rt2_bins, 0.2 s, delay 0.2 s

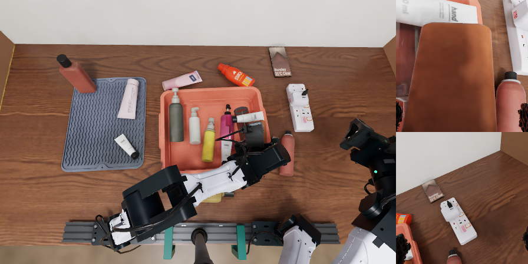R 231 -376 350, 87 -30 -39, -38 -91 -14, 93. L 289 -193 98, 67 -36 -64, -2 -88 47, 92. Camera 53 30 802, 36 -1 -93, 1 -100 2

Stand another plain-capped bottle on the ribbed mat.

0 128 128 128 128 128 128 0 128 128 127 129 128 128 1
